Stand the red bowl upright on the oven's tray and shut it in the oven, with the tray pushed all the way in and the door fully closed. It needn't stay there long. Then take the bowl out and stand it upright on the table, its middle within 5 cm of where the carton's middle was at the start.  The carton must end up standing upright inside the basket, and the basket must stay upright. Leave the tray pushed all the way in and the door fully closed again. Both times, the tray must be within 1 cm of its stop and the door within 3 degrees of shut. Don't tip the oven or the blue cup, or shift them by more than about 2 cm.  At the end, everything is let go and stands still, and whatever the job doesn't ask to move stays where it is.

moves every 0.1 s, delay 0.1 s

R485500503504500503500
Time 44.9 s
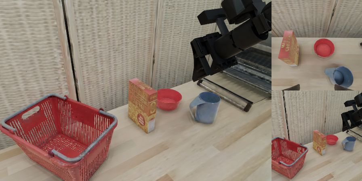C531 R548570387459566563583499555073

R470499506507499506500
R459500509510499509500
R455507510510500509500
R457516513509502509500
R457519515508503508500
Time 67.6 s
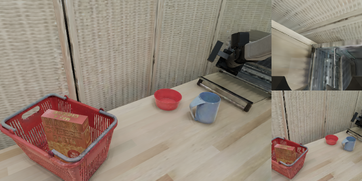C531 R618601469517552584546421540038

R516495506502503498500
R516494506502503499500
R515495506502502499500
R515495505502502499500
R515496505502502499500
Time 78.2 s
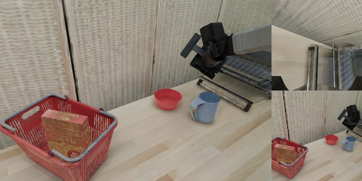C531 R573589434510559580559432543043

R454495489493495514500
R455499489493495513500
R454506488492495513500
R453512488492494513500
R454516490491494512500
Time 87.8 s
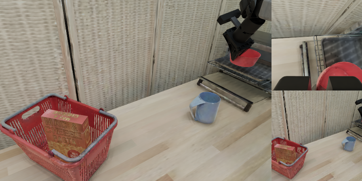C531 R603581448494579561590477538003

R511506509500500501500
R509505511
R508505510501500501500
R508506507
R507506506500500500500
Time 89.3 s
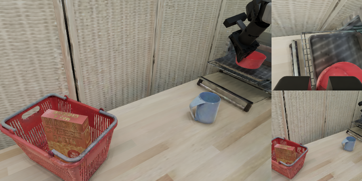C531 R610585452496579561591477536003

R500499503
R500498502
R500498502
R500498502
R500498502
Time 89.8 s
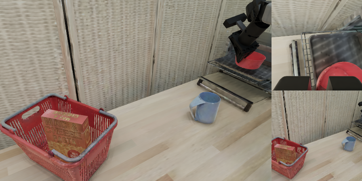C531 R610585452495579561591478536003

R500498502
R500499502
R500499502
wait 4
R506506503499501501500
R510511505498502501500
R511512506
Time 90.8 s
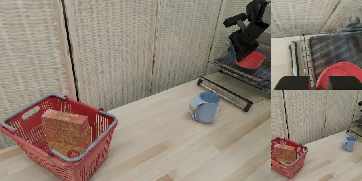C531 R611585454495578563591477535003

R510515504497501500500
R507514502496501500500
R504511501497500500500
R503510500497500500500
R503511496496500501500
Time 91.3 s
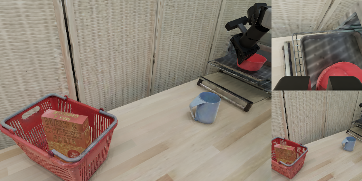C531 R614589456497579562591478534003

R503513497496500501500
R503514497495500501500
R502513497496500501500
R500510497496500500500
R499507495496500500500
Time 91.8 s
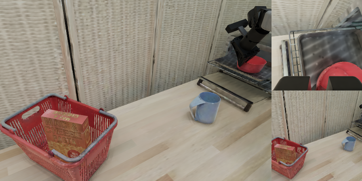C531 R616592457496579561592478534003

R499507495496500500529
R499506495496500500529
R499506494496500500519
R499507493496500500500
R498509492495500500500
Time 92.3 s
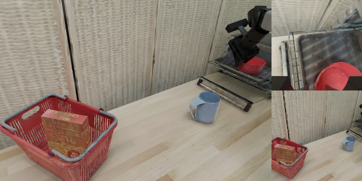C531 R616591457496579561592478533032

R498508493496500501500
R499507494496500500500
R499506496
R499504498
R499504498
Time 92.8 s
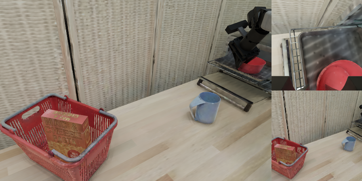C531 R615592456496581559592479534031

R499504498
R500503498
R500503498
R501503498
R500503498
R500503498
R500503498
R500503498
R500503498
R499503498
R499503498
R497491498502500500500
R495478497504499500500
R493466496507499500500
R492454496509498499500
R487444493511498499500
R482433493513497498500
R476430490516494496500
R472432489518492494500
R475447489518489489500
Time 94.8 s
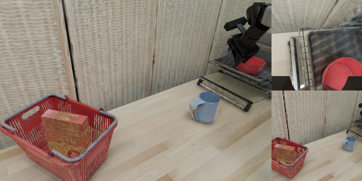C531 R609587449494582556590480540031

R481457498522486484500
R487468502523485480500
R491471506524484478500
R492468510527484477500
R492464512529484477500
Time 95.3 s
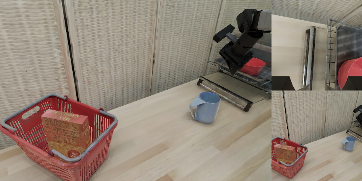C531 R601594438497583555573465558031

R493462514529484477500
R493462516529484477500
R497466520525489483493
R499472520520494489493
R503476523517498495487
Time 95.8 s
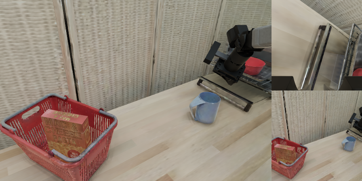C531 R598601435503579561550446568020

R504484523514500497488
R505495521510501498489
R506506519506501499495
R513503522507503499494
R520491527510505500500
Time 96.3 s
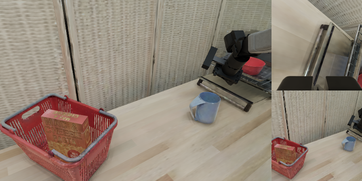C531 R600609436504582557548448571000

R527478533514507500500
R531468539517508500500
R533463543519508500500
R535463545519508499500
R539466546519509499500
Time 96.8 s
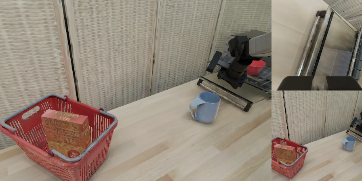C531 R610611441509581558553447566000

R542467547519509498500
R543467546519509498500
R543466545519509498500
R543465543519508497500
R541465541519508497500
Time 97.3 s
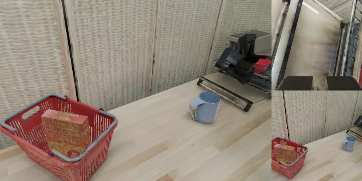C531 R624611451515578561559444558000

R531466535517506497500
R528466532517505497500
R526466531517505497500
R522466528516504497500
R522466528516504497500
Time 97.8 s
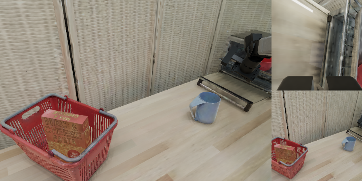C531 R632611456519576563562441553000

R522466527516504496500
R522466527516504496500
R519466525516503497500
R518466524515503497500
R518466524515503497500
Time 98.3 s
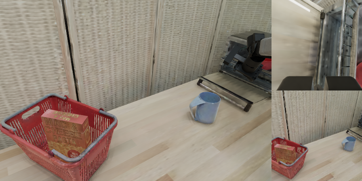C531 R635611458520574564562440550000

R520466525515503497500
R519466524515503497500
R518466523515503497500
R515466521514502497500
R513467520514502497500
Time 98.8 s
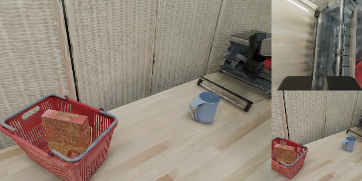C531 R638611460522573564563439548000

R512467519514502497500
R511466519514502497500
R511467519514502497500
R512466519514502497500
R511467519514502497500
R510468518513502497500
R508472516512501497500
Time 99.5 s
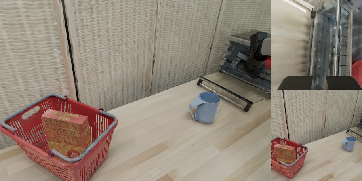C531 R639610461522572566563438546000

R506473515511501497500
R505475514510501497500
R502481509507500498500
R499492502
R499493501
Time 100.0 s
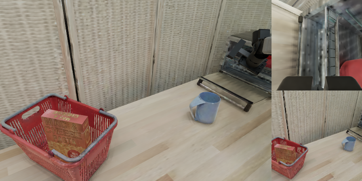C531 R641605464525566571563433540000

R499493501
R499493501
R499493501
R499493501
R499494501
R499494501
R499494501
R499494501
R499494501
R499494501
R499494501
R499494501
R499494501
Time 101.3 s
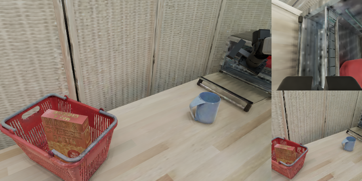C531 R641605465524565572562433540000

R499494501
R499495501
R499495501
R499495501
R500495501
R500496501
R500496500
R500496501
R500496500
R500497500
R500498500
R501498500
R501498500
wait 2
R488497492499499500500
R475495485497497500500
R475498484496497500500
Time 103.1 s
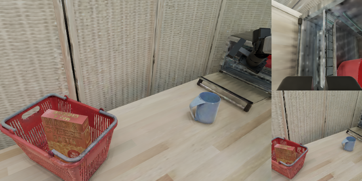C531 R639599463524563574561431539000

R470506480494498501500
R466515475491499502500
R458535468486502503509
R465557471481502505509
R476571476479502506509
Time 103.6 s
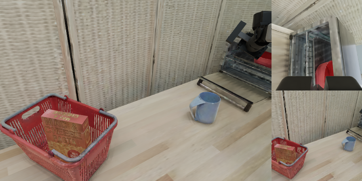C531 R629580461525550583557423529009

R489575478478503506500
R495573478478503505500
R497570479478503505500
R496570479478502505500
R482564476480503505500
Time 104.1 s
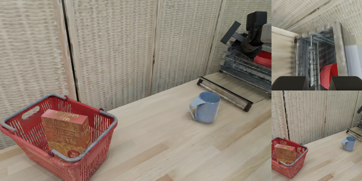C531 R626582461525552582558424529009

R477559476481503504500
R467548475483503503511
R457533478486502502511
R459524479488502501505
R460514481491502500509
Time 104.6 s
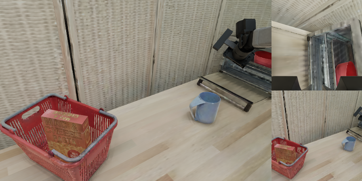C531 R613592457526558577562429533022

R463505482494503500510
R465499484496503500507
R462498487499501500514
R460499490501500500514
R466503492501500500507
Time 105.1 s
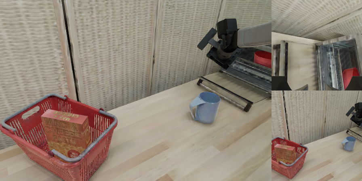C531 R599589456526555579562428530047

R474514496502498500513
R481523498502497500515
R490536494498498499521
R495542491495498498511
R495535492495498498507
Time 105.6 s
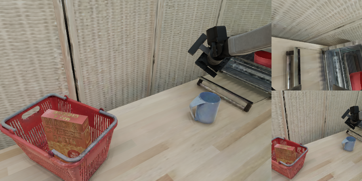C531 R592596454524552582562427528075

R498541490490499497500
R500543489487499497500
R502547487484499496500
R502549487484499496500
R504552487483500496500
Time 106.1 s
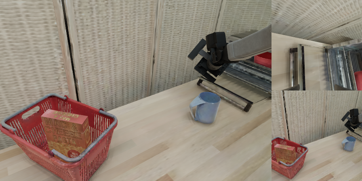C531 R592600453525553581562427529074

R506551486483500496500
R507550486483500496500
R506547486484500497500
R506544486485500497500
R507543486485500497500
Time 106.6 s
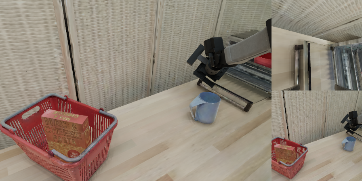C531 R592606453525556579561428532074

R508544486485500497500
R510545485484500497500
R510545485484500497500
R508542485485500497500
R506540486486500497500
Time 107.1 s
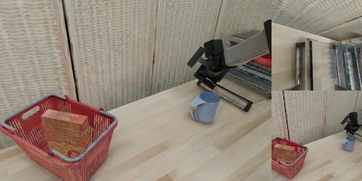C531 R594608453526557578561428533074

R505538486486499497500
R505538486486499497500
R505537486486499497500
R504537486486499497500
R505533486487499498500
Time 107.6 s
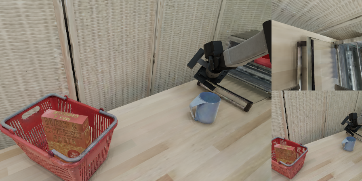C531 R594612452527560576561429535074

R504523488490499498500
R502510492494499499500
R500502497497499500500
R498500499
R498499501
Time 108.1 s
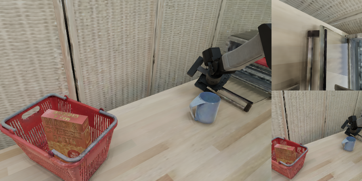C531 R596618448528566569560431541074

R497498502
R497497503
R498497503
R498497503
R498497503
R499497503
R499497503
R504496503502501500500
R509495503502502500500
R514495502502503500500
R518495502502504500500
R519495502502504500500
R522495502502505500500
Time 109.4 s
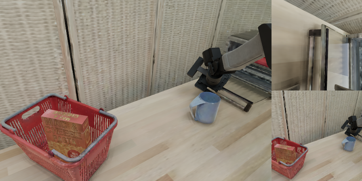C531 R597619448528567569560432542074

R523495501502505500500
R517495502502504500500
R511496501502503500500
R509495501
R511495501502503499500
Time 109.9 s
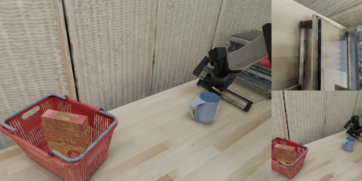C531 R602619448530567568561432540074

R511495501502503499500
R511495501502503499500
R511495501502503499500
R511495501502503499500
R510496501502503499500
R510496501502503499500
R510495501502503499500
R510495501502503499500
R510496501502503499500
R510495501502503499500
R510495501502503499500
R510496501502503499500
R510496501502503499500
R507488500502501498500
R504481498503499497500
R503474497503498496500
R502467496504497496500
R503460496506497495500
R503453497507497495500
R504448499509497494500
R506445500509498493500
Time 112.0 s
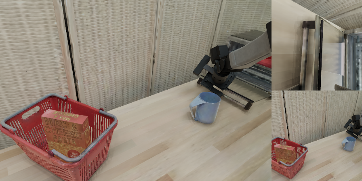C531 R601614448527566570559431543074

R507444501510498493500
R509443502510499492500
R512442504511499491500
R513441505512500491500
R517438507513500490500
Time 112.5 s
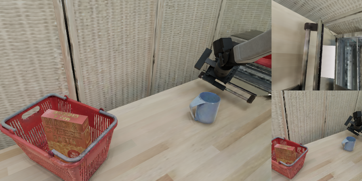C531 R601605448525563573554428543074

R521436509514501489500
R527433513515502488500
R534430517516504487500
R533435516516505488500
R539432520517507486500
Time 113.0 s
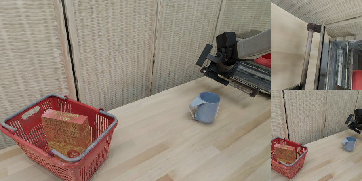C531 R604599450526560576547424544074

R542432522518508485500
R533439519517507487500
R534444520516506486500
R533451521514505486500
R533454524513504485500
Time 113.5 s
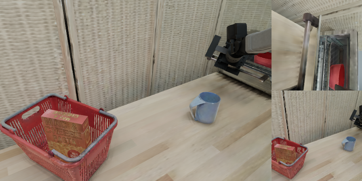C531 R616586455535548580539415534074

R534458526512504485500
R532466525511504486500
R528472523509503488500
R522479520508503491500
R521484518507504493500
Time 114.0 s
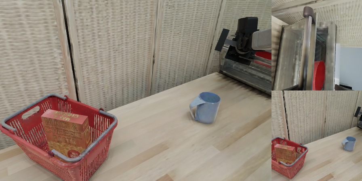C531 R631576464545535582528407525074

R518487516507505496500
R516490514506505499500
R508492510505504500500
R500495507504502500500
R487496501
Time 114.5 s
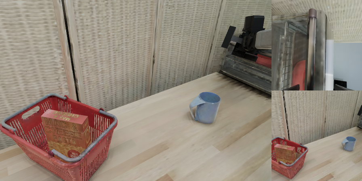C531 R638573466549531581527406519074

R480496498
R476495496
R477494494
R479496496502500500493
R484494498503500501493
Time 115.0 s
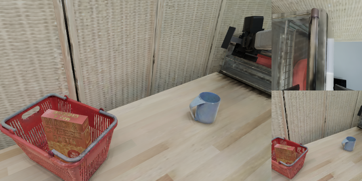C531 R637575466550532581526406521068

R488492499504500501492
R491494501504500501487
R493496502504500501487
R493497503504500501496
R491497504504499501500
